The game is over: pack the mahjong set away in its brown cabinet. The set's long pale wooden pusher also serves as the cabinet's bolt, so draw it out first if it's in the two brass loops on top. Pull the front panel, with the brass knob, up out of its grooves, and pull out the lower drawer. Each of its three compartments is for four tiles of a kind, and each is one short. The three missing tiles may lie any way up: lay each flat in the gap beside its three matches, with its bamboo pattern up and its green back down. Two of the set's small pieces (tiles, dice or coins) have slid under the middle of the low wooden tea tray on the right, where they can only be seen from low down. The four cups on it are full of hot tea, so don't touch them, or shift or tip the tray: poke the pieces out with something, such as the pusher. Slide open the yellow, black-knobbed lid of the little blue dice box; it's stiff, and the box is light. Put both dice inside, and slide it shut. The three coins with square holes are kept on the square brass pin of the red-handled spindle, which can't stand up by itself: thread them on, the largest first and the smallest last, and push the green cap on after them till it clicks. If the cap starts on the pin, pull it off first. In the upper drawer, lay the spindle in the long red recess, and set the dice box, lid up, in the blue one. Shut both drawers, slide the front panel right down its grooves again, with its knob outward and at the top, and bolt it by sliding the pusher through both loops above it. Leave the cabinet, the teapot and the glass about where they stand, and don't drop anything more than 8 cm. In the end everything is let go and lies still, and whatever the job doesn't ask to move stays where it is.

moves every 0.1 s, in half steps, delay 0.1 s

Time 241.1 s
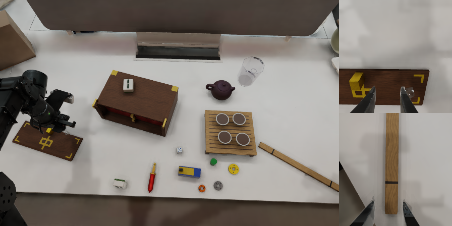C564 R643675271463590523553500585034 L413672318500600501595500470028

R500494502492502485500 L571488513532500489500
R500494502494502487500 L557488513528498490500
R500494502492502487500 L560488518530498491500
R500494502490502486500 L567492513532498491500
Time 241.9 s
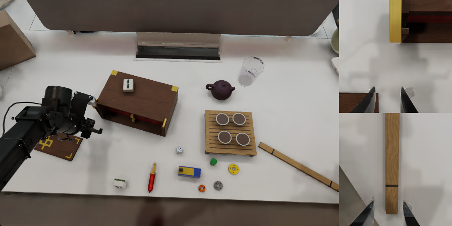C564 R641675272475596515553500585034 L437671319510594533595501470028

R500492502492502487500 L564486516532500489500
R500492502490502484500 L566488517534498489500
R500494502492500487500 L554488517530498491500
R502494502494500487500 L558484517530498491500
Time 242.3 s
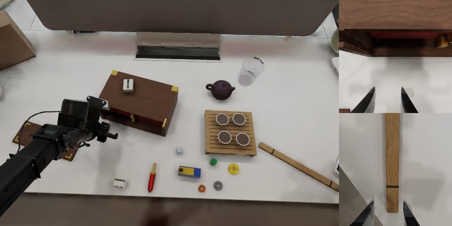C564 R640674273482598510553501585034 L450671319515586548595500469028

R502494500494502487500 L558484517530496491500
R502492500494502487500 L561484514530498491500
R502494502496502489500 L538482514521498493500
R504494501497502491500 L528482515519498495500
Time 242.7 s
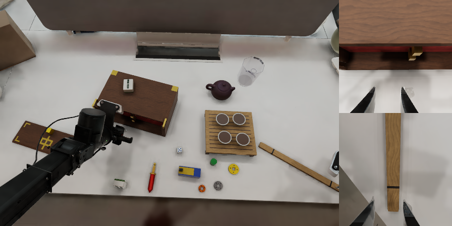C564 R639673273487599507554501584034 L461671320519578559595500469028

R504494501497502491500 L526484512519498495500
R504494501497500491500 L529486509517498495500
R504494501497500491500 L525486510517498495500
R504494499497500491500 L519486511515498496500
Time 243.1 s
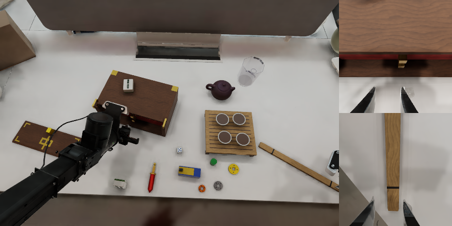C564 R638673274490599505554501584034 L466671320520573565595500470028

R504494501497500491500 L517488509513498496500
R504494501497500493500 L517490509511498496500
R504494501499502494500 L515492506511500496500
R502494500499502494500 L515492506511500496500
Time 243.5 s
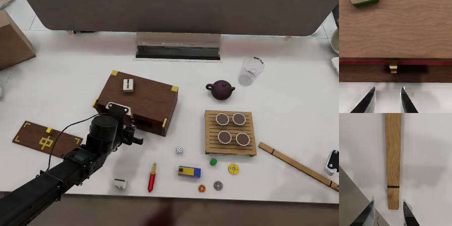C564 R638673274492600503554501584034 L469670321521569569595500470028

L509492507509498497500
L505492509506498499500
L501494506
L501492506
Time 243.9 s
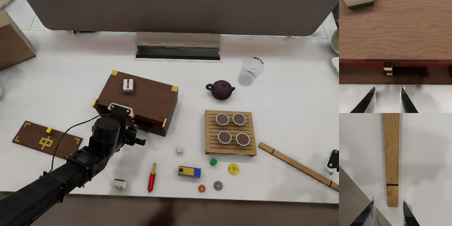C564 R639672274494600503554500584034 L471670321522567571595500470028

L501492506
L501492506
L501492506
L499496504
hold
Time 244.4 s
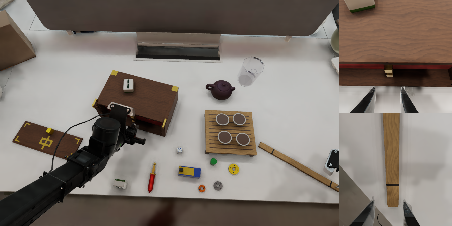C564 R639672274495600503554500584034 L471669322522566572596500471028

hold
hold
hold
R500526502 L505522519
R499552504 L512544538
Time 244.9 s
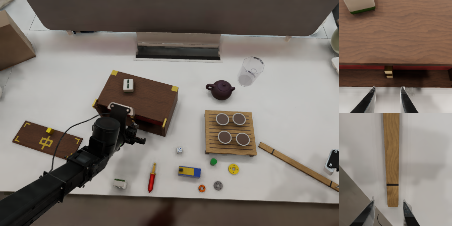C564 R639672274495600503554500584034 L471669322522566572596500471028

R499560504 L514550541
R501546504 L509530532
R501532504 L508512526
R502522502 L507506517
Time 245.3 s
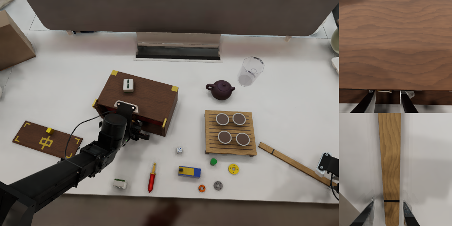C564 R638681274495600503554500584034 L473678328521567572596500471028

R500518500 L504506511
R500512500 L503504505
R500508500
R500506500498498502466
